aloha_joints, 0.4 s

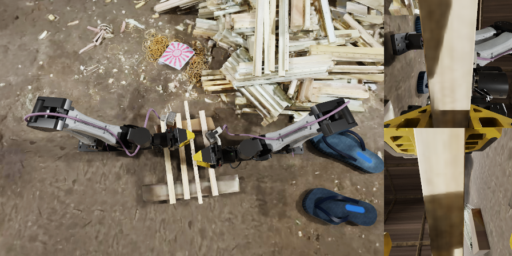R joints 109 76 23 50 10 90, -96 -22 210, -14 99 -4, 1 -4 -100, 91. L joints -99 78 27 47 -18 -91, -13 0 213, 16 -99 -7, 0 -7 100, 23. Camera -221 -3 1031, 28 0 -96, 1 -100 0
[-1.734, 1.355, 0.475, 0.815, -0.321, -1.583, 0.25, 1.894, 1.328, 0.406, 0.879, 0.180, 1.573, 0.97]

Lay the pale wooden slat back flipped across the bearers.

[-1.735, 1.340, 0.484, 0.818, -0.313, -1.583, 0.12, 1.886, 1.336, 0.430, 0.887, 0.174, 1.568, 0.97]
